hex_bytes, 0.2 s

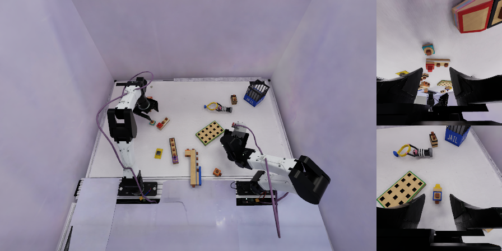R 240 873 442, 24 37 90, 97 -3 -25, 69. L -232 875 595, 5 100 5, 45 -7 89, 72. Camera 953, -2 86 51, 100 2 0

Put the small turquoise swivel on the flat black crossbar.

80280480280080080025281080080B80780C7FC225
